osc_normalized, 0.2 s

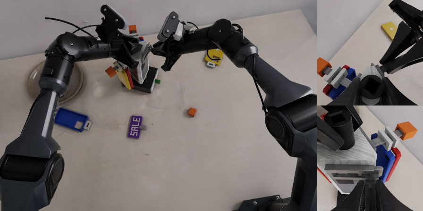R 538 -73 177, 42 67 -61, 85 -53 1, 12. L 541 -9 214, 38 -71 -59, -88 -47 0, 24. Camera 116 11 764, 37 -8 -92, -21 -98 0

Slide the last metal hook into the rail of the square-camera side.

[-0.041, 0.027, 0.001, 0.000, 0.000, 0.000, 1.00, 0.002, -0.002, 0.001, 0.000, 0.000, 0.000, 1.00]
